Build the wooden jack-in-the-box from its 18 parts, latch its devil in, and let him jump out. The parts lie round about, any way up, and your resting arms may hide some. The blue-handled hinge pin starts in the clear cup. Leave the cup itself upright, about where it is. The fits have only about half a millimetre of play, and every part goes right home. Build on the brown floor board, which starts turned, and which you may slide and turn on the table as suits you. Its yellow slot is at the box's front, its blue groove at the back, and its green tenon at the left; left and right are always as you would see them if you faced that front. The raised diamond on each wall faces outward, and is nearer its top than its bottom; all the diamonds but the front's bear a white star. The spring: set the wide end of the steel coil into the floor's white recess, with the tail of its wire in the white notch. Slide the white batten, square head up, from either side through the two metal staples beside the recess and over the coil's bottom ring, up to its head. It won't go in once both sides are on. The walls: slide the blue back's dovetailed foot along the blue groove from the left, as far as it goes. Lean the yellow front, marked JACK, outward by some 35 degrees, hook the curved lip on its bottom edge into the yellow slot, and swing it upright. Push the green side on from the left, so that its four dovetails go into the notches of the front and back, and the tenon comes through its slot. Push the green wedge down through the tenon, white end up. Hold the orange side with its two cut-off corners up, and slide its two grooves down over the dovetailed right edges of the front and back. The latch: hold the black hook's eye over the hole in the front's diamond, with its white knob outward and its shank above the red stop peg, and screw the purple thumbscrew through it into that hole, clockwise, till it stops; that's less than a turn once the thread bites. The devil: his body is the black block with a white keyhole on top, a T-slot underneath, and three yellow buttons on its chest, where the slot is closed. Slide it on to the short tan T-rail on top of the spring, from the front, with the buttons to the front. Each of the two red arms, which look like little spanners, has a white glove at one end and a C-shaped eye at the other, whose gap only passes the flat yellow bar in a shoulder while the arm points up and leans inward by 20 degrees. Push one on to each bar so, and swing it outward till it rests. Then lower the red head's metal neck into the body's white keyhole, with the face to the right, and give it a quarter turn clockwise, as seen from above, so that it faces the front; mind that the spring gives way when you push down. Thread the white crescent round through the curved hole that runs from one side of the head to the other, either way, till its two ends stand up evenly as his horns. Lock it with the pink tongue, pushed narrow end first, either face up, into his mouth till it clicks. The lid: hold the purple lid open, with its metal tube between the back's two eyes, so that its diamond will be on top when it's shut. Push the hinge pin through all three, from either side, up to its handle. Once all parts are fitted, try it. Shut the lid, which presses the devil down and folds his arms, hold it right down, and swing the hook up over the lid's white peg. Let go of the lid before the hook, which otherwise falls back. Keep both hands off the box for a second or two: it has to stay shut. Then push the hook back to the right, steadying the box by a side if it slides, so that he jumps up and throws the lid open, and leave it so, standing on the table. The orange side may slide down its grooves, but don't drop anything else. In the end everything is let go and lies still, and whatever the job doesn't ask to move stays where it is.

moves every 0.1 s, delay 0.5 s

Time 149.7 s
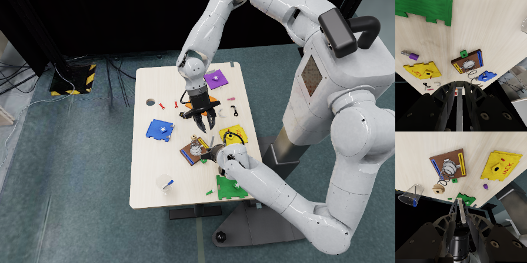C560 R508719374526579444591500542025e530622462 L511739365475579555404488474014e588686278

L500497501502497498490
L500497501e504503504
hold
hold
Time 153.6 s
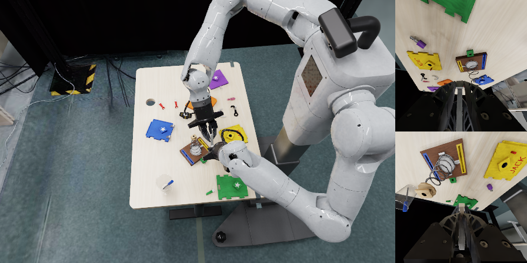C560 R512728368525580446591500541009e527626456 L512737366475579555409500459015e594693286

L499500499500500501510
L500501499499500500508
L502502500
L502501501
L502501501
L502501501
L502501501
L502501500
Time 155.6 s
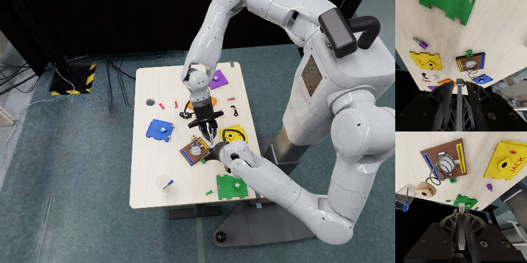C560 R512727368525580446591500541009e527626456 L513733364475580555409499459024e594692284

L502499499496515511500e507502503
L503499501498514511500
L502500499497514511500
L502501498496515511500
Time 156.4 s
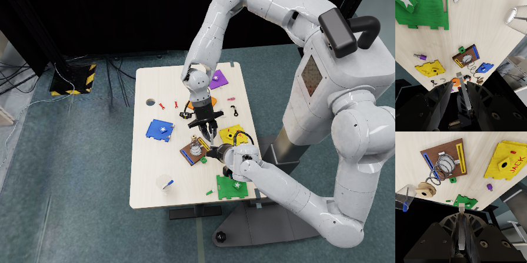C560 R512727368525580446591500541009e527626456 L515727360473577558404475488029e599690281

L502499500496514512500
L502500499495514512500
L502500500495515512500
L502499500496515512500
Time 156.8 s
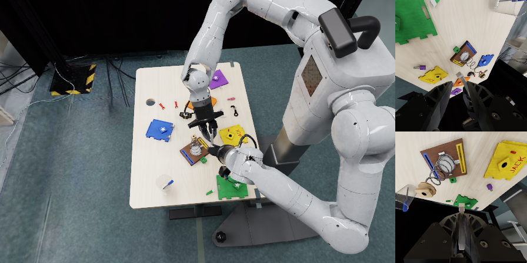C560 R512727368525580446591500541009e527626456 L516727360472576559410459510029e599687277

L501499499496514512500
L502500499496514512500
L502499500496514512500
L502499500496513512500
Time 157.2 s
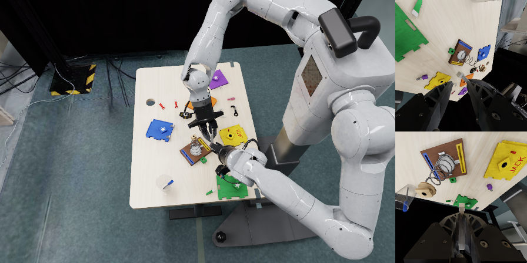C560 R512727368525580446591500541009e527626456 L516727360471574560423445531029e599684274

L502499500496514512500
L503500500496514512500
L501500499496513513500
L502500499496513513500
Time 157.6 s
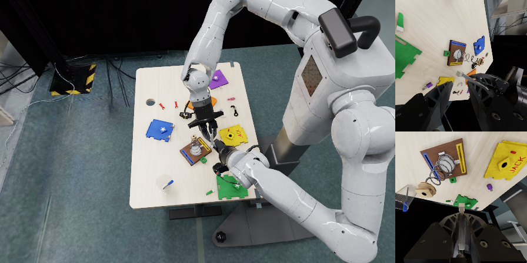C560 R512727368525580446591500541009e527626456 L517726359471573562442435549029e599681271

L504500500495514512500
L504500500495514512500
L502499500496513513500
L502500499496513512500
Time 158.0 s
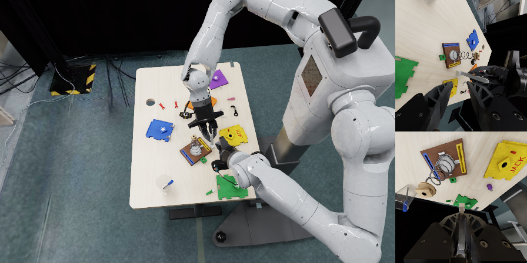C560 R512727368525580446591500541009e527626456 L517726359470571564467429563029e598678268

L504500500496513512500
L502500500496513513500
L503500500495513512500e497489492
L504500499495513512500e496488492
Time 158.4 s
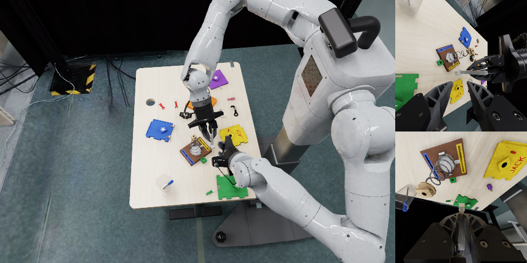C560 R512727368525580446591500541009e527626456 L518725359469569565494430571029e599675266

L502499499495513513500
L503500500496513513500
L503500500496513513500
L503500500495513513500
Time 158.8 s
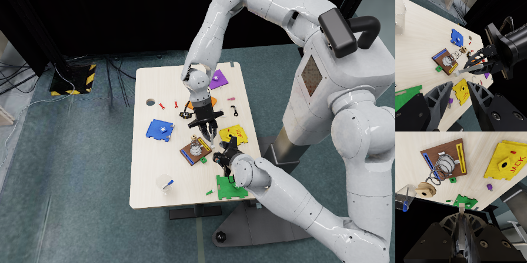C560 R512727368525580446591500541009e527626456 L518725359469567567521436574029e599673264

L502500500495512513500
L502499500496512513500
L503499499496513513500
L502500499495512514500
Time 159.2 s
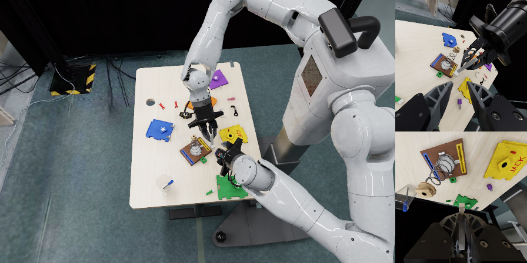C560 R512727368525580446591500541009e527626456 L519725359468566568547448572029e598669262

L501501499495512514500
L503500500495512513500
L502500499495512513500
L502499500498507508500
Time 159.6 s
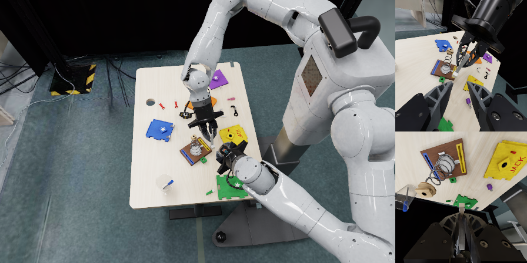C560 R512727368525580446591500541009e527626456 L520724359468564570568464564029e597665260

hold
hold
hold
hold
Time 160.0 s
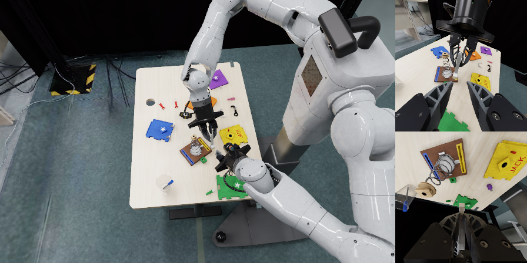C560 R512727368525580446591500541009e527626456 L520724358467562571584485552029e596663258

hold
hold
L501500500497505506500
L501500499495510512500
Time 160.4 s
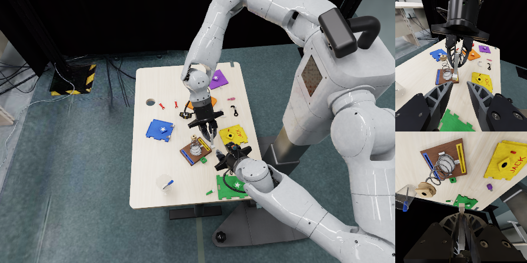C560 R512727368525580446591500541010e527626456 L520724358467561572587489549029e596661258

L502498500496512514500
L502499500496511514500
L501500499495511514500
L502499500495511514500
L501499499495511514500
L502499500495512514500
L501499500495511514500
